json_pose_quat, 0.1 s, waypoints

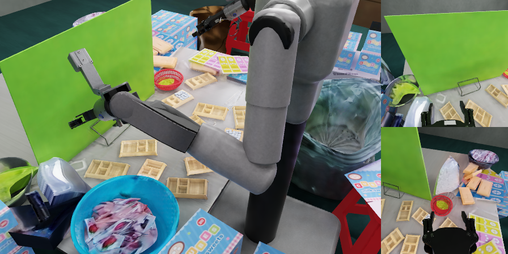R 463 -317 267, 78 23 -58, 28 -96 0, 70. L 464 330 263, 78 -20 -59, -25 -97 0, 70. Camera -169 837 849, 39 -67 -64, -87 -50 -1
{"right": {"position": [0.463, -0.317, 0.267], "rotation": [0.065, -0.880, -0.125, -0.454], "gripper": 0.070}, "left": {"position": [0.464, 0.330, 0.263], "rotation": [0.057, 0.885, -0.115, 0.447], "gripper": 0.070}}

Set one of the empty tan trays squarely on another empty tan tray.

{"right": {"position": [0.458, -0.317, 0.263], "rotation": [0.077, -0.883, -0.151, -0.438], "gripper": 0.054}, "left": {"position": [0.461, 0.325, 0.260], "rotation": [0.069, 0.887, -0.141, 0.435], "gripper": 0.054}}
